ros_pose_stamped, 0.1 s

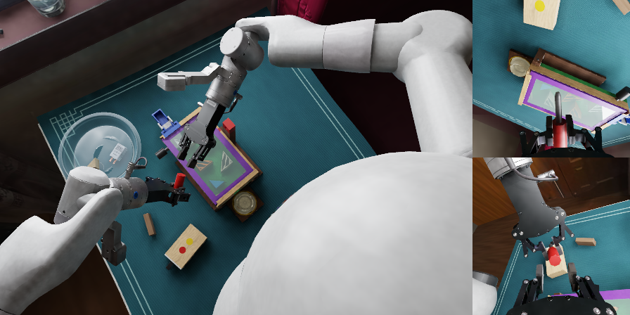R 340 50 225, -44 82 -35, 83 23 -50, 33. L 299 109 192, -2 -43 -90, 83 49 -26, 17. Camera 124 56 916, 22 -14 -97, -52 -86 0
right_pose: {position: {x: 0.3400, y: 0.0496, z: 0.2250}, orientation: {x: -0.603, y: -0.560, z: -0.143, w: 0.551}}
right_gripper: {position: 0.0328}
left_pose: {position: {x: 0.2988, y: 0.1094, z: 0.1924}, orientation: {x: 0.461, y: 0.859, z: -0.201, w: 0.095}}
left_gripper: {position: 0.0175}

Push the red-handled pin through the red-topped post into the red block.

right_pose: {position: {x: 0.3391, y: 0.0493, z: 0.2250}, orientation: {x: -0.592, y: -0.566, z: -0.146, w: 0.554}}
right_gripper: {position: 0.0319}
left_pose: {position: {x: 0.3018, y: 0.1073, z: 0.1993}, orientation: {x: 0.469, y: 0.853, z: -0.208, w: 0.100}}
left_gripper: {position: 0.0028}
